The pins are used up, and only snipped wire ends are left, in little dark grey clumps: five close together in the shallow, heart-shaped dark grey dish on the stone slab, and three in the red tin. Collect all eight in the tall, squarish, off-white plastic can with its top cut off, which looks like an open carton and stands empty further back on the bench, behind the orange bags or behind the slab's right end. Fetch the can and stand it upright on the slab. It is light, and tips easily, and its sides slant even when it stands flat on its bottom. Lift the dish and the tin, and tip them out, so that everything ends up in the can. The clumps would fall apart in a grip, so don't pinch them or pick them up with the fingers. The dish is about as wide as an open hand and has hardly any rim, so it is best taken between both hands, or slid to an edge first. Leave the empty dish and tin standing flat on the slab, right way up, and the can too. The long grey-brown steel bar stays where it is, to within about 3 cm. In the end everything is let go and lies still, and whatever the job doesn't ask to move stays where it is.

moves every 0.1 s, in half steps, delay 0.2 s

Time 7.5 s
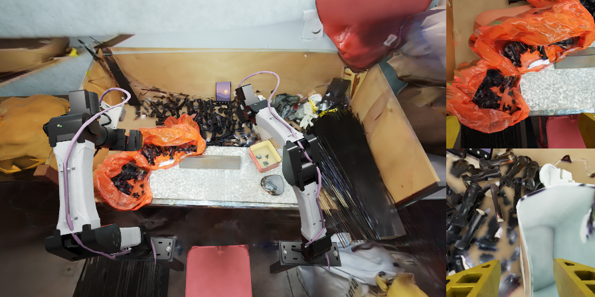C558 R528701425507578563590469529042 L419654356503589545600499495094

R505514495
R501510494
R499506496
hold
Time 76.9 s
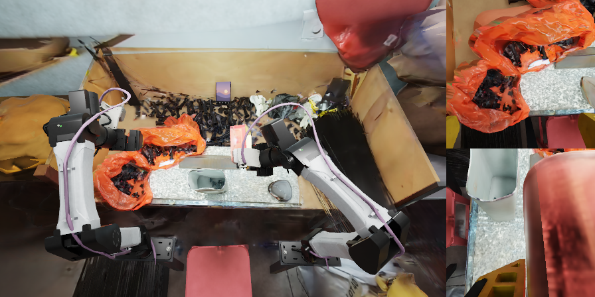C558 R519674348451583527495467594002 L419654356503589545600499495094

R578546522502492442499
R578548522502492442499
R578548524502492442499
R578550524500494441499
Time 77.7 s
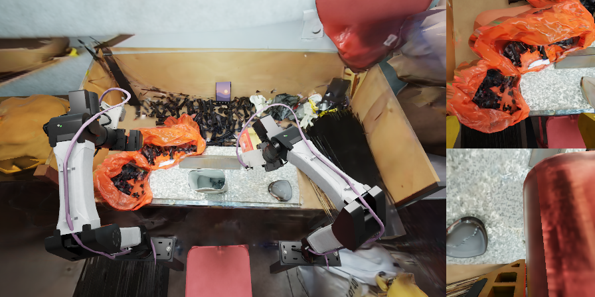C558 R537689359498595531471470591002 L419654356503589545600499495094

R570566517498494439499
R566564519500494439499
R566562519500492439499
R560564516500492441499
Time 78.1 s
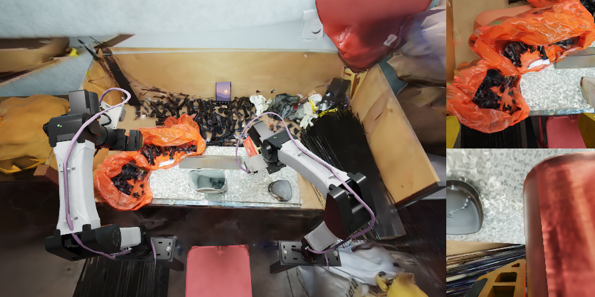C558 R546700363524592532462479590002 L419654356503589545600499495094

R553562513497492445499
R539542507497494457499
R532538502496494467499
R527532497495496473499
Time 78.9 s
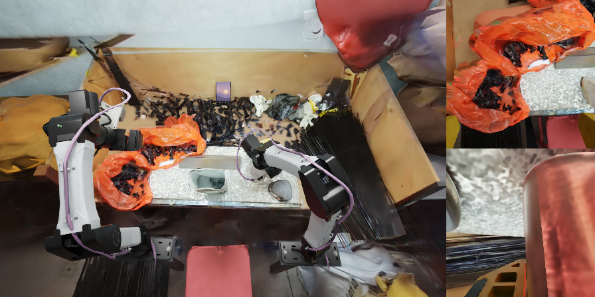C558 R556717369551578535454491588002 L419654356503589545600499495094

R517522480488498486499
R517524478486498486499
R517522478486498486499
R517520476486498486499
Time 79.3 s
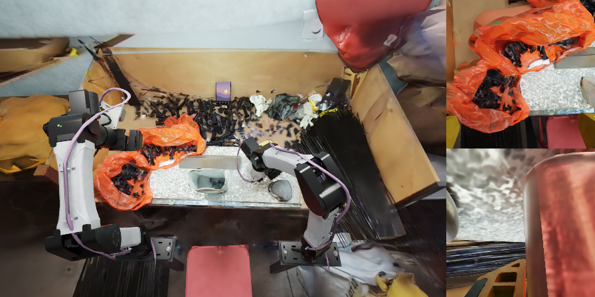C558 R556720369553577536453492588002 L419654356503589545600499495094

R519520474486498486499
R517514476486498486499
R517510476486498486499
R517506478487498488499
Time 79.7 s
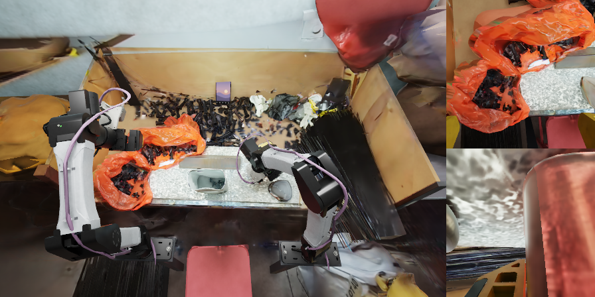C558 R557722368554577535453493588002 L419654356503589545600499495094

R517504478487498488499
R515504478487498488499
R517504478487498488499
R515504478487498488499
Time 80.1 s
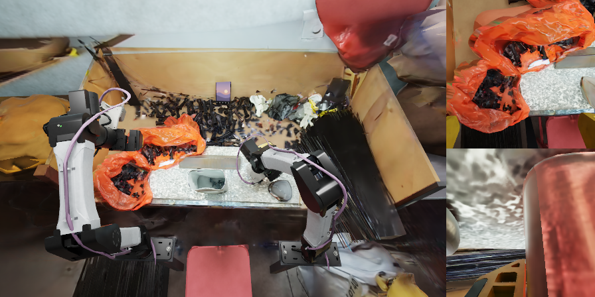C558 R557723368554577535453493588002 L419654356503589545600499495094

R513504479489500491499
R510502485491500493499
R505500491495500495499
R503500496
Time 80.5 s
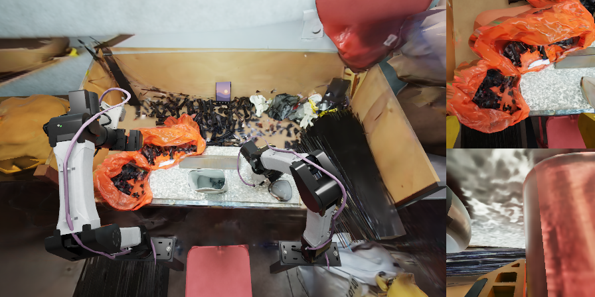C558 R558723366557576532452499588002 L419654356503589545600499495094

hold
hold
hold
R498500502502500502540
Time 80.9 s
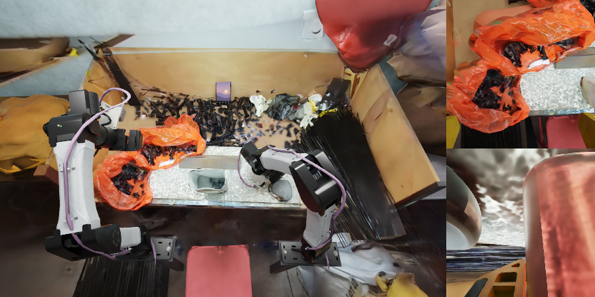C558 R559723365558575531452501588002 L419654356503589545600499495094

R498500502500500502540
R498500502500500502527
hold
hold
hold
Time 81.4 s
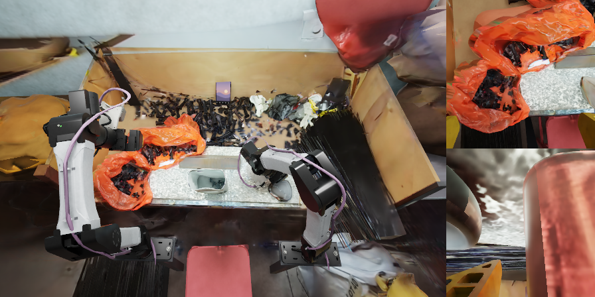C558 R559723365558575531452501588041 L419654356503589545600499495094

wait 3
R500498498
R501494494498502500500
R500480486496502497500
R499466480494502497500
R491440477496502497500
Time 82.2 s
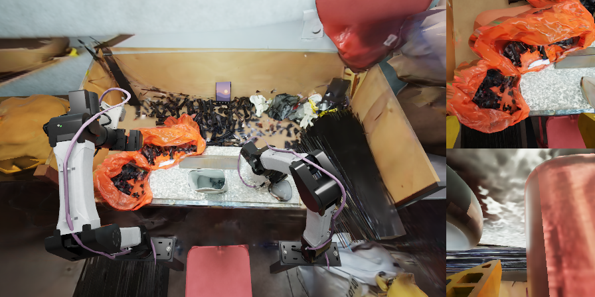C558 R559723365558575530452502587041 L419654356503589545600499495094

R487420476498502498500
R489394472
R494382465
R503384462504504503500
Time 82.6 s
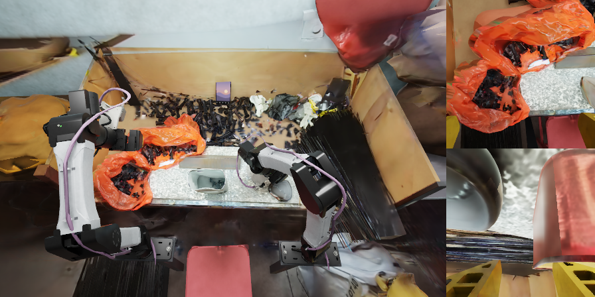C558 R557717362560575528451507587041 L419654356503589545600499495094

R507392461504502503500
R506416471504502503500
R503436478506502503500
R502460486
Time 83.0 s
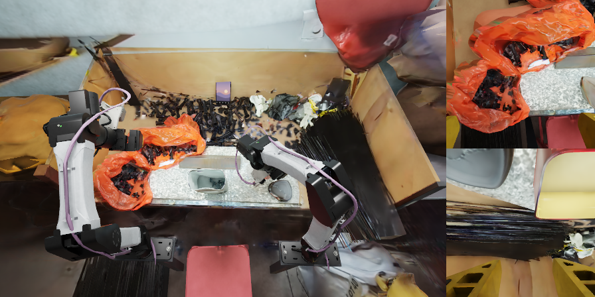C558 R556701359559575530451504587041 L419654356503589545600499495094

R503476490
R503480492504502503500
R501482496505502505500
R501482496505502505500
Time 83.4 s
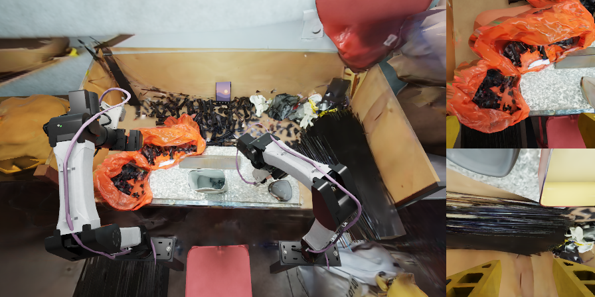C558 R556697358559575530451504587041 L419654356503589545600499495094

R500482498507502505500
R500484498505502505500
R500488500
R498496500
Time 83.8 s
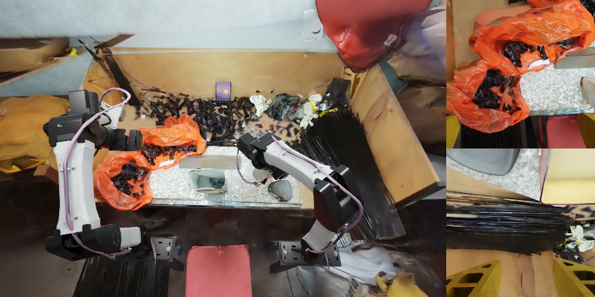C558 R556696357558575530451503587041 L419654356503589545600499495094

hold
hold
hold
hold
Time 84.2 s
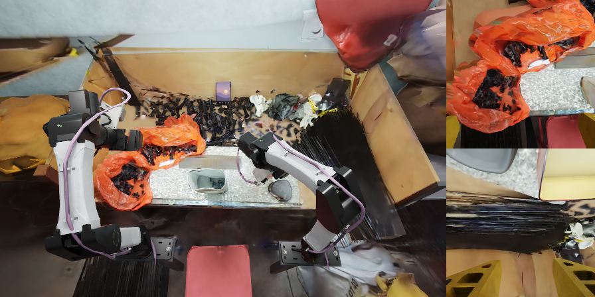C558 R556695357558576531452501588041 L419654356503589545600499495094

hold
hold
hold
hold
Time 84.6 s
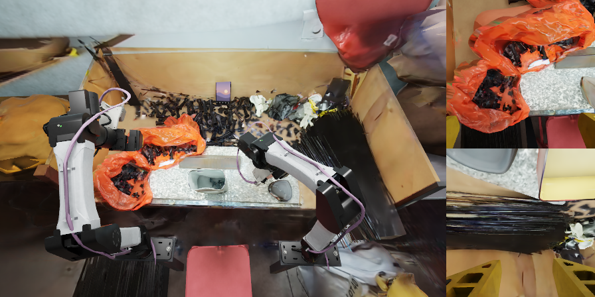C558 R556695357558576531452501588041 L419654356503589545600499495094

hold
hold
hold
hold
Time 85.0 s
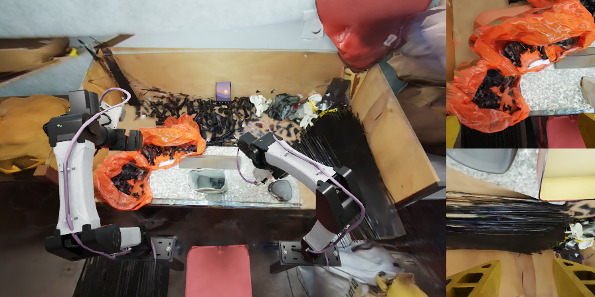C558 R556695357558576531452501588041 L419654356503589545600499495094

hold
hold
hold
hold
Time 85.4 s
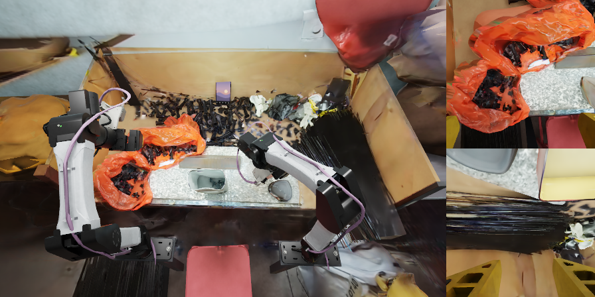C558 R556695357558576531452501588041 L419654356503589545600499495094

done
